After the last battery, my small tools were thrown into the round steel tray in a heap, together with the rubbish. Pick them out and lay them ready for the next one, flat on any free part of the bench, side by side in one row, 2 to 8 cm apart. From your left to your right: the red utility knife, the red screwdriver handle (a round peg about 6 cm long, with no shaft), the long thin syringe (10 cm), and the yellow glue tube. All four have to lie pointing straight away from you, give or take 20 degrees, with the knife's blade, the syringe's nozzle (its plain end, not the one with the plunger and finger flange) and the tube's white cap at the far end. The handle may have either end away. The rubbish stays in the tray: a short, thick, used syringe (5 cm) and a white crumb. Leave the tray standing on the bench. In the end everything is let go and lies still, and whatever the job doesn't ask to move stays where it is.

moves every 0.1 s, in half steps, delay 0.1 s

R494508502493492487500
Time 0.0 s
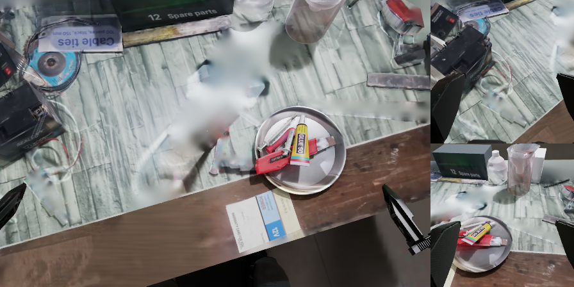C577 R568627271461529588592506538082e559635203 L430630270530560574594495466082e428628209

R488514503488482477500
R485518507484476467500
R483520507484476467500e543464487
R483520507484476465473e545460487
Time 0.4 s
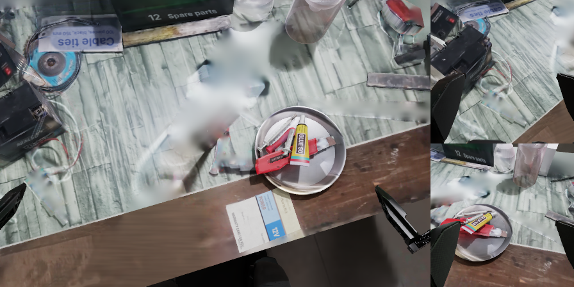C577 R566629272458541581588497548082e563632203 L430630270530560574594495466082e428628209

R478518506486474469473
R477516510490474469485
R483518509488474467500
R487518509490474465500e534460508
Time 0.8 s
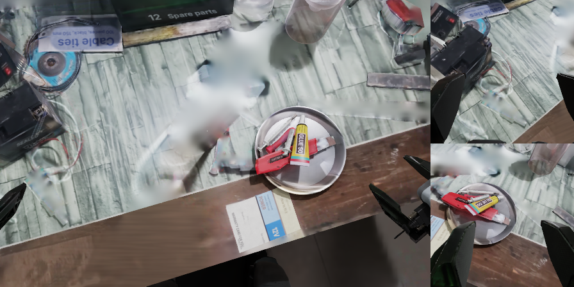C577 R561633273455557569577485562055e570626202 L430630270530560574594495466082e428628209

R487518509492474465500e533458510
R483518509494472468500
R481516509494472470500
R485514511496470468500
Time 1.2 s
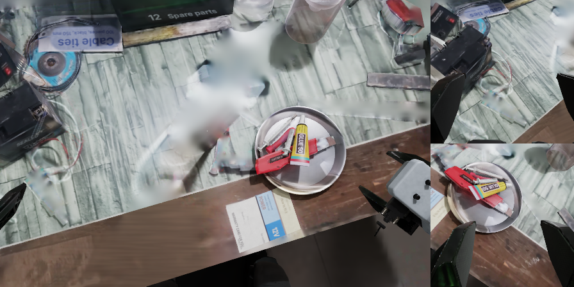C577 R558637274457570557560475576055e575619204 L430630270530560574594495466082e428628209

R489514511498470468500
R489514511498470468500
R487514511500468470500
R487512513500466470500e514466527
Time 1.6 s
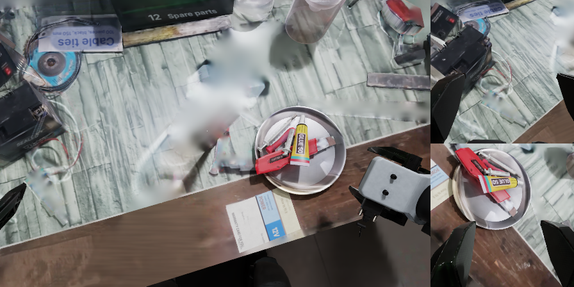C577 R554641275460579547538468587055e577615209 L430630270530560574594495466082e428628209

R489514513502466470500e512466527
R489512513502466472500
R485514513502464476500
R489512513504464476500
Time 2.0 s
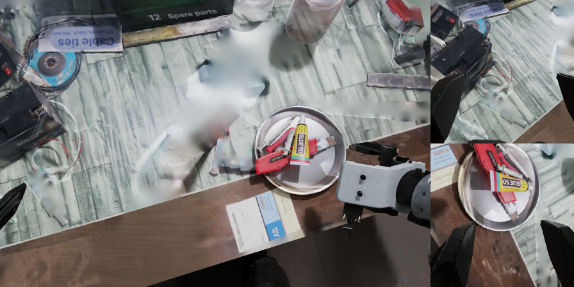C577 R550644276464586537512465593055e579610213 L430630270530560574594495466082e428628209

R491512511504464476500
R493510512504462476500
R493508514506462476500
R493510514506462476500
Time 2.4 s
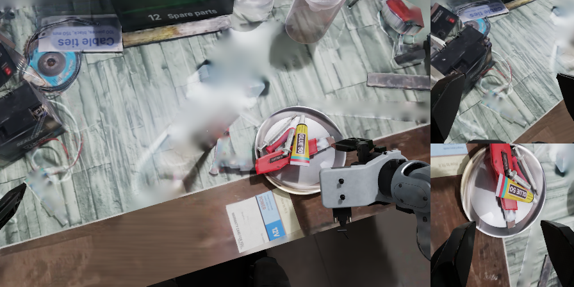C577 R547647277467590529485464592055e579609219 L430630270530560574594495466082e428628209

R493510514506462476500e496484530
R493510516505462478500e496484532
R493510514503460480500
R493510514505460480500
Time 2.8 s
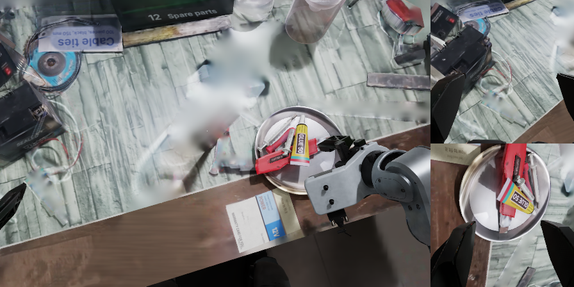C577 R544650278472593523458467584055e578607224 L430630270530560574594495466082e428628209

R491508511505460480500
R491508513507460482500
R491508515507460482500
R493508516507460482500
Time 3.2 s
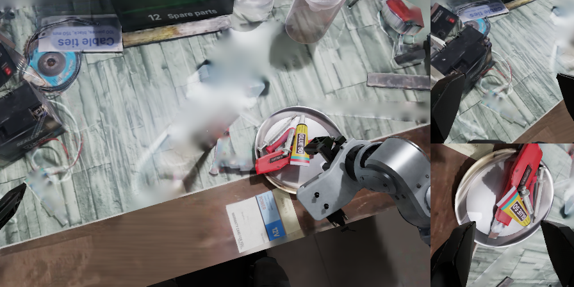C577 R542653278477596518434471570055e576608229 L430630270530560574594495466082e428628209

R493506516507462482500
R493506516507462482500e488488529
R491508515509460483500e488488529
R491512515509460485500
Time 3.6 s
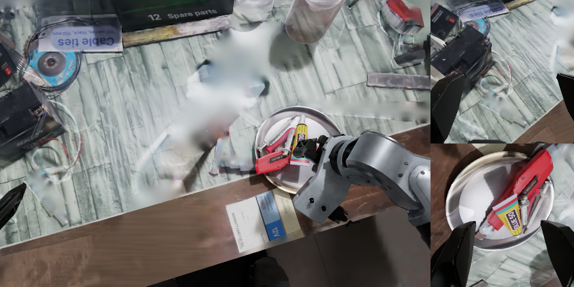C577 R539656279483597515416478550055e574608234 L430630270530560574594495466082e428628209

R493514514509462485500
R495504516509474491500
R499500516509482493500
R497500516508486497500
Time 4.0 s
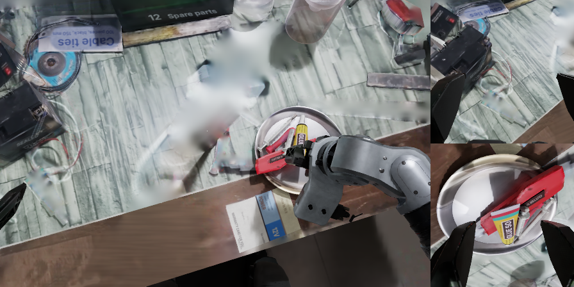C577 R538660279488598514406484531055e571608237 L430630270530560574594495466082e428628209

R495500518508486497500
R497498518506490496500
R497498518506496498500
R497498516506498500500
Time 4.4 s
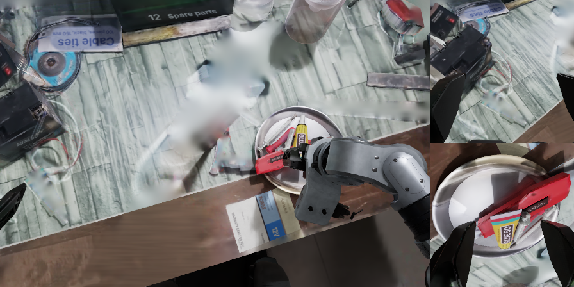C577 R538663279490599514403487522055e570609238 L430630270530560574594495466082e428628209

R497496516506500500500
R499494514
R499492514506502502500
R499490514506502502500
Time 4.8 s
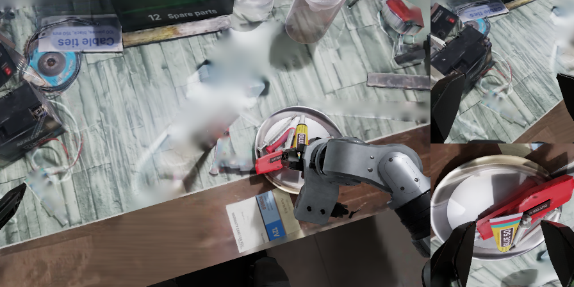C577 R538664279490599514403487521055e570609239 L430630270530560574594495466082e428628209

R499488514506502502500
R499486516506502502500
R497486516506502502500
R499486514
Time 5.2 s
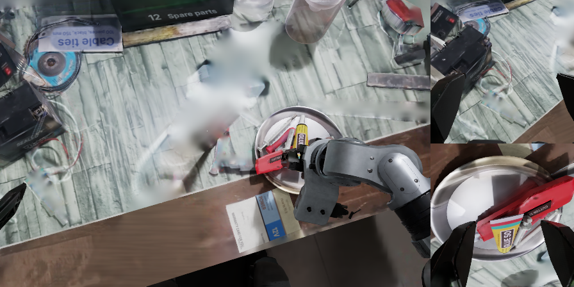C577 R538664280490598514403487521055e570609238 L430630270530560574594495466082e428628209

R499490510
R500494506
R500496504
hold
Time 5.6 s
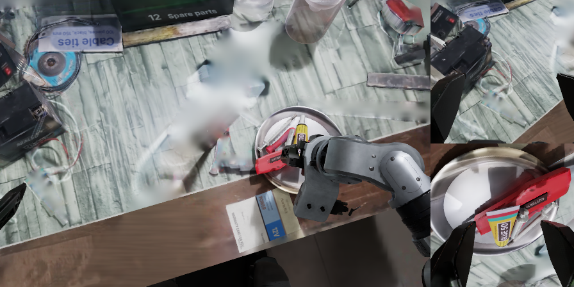C577 R538662281489598516403486522055e570609239 L430630270530560574594495466082e428628209

hold
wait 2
R502506502497496492489
R504510504493494483489
R504520498490490477494
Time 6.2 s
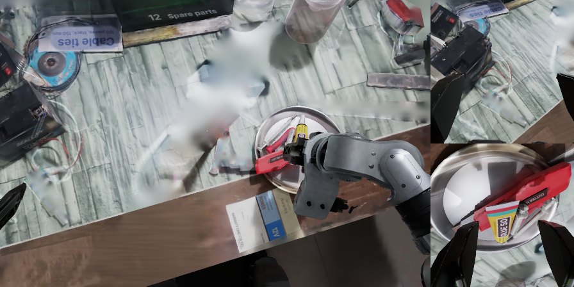C577 R538662282491598517403488521048e569609240 L430630270530560574594495466082e428628209

R506526494488490475500
R506526494491494483500
R506524494495496492500
R504522494
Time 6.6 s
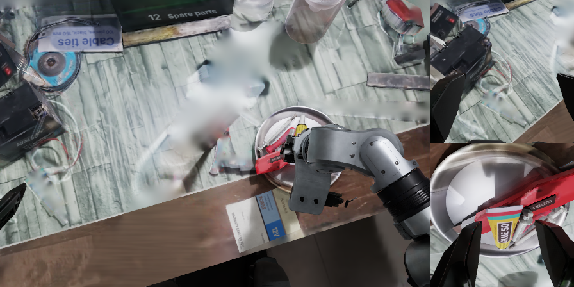C577 R538665283501599512402498518045e565610244 L430630270530560574594495466082e428628209

R500522494
R498522494
R498522494
R498518494
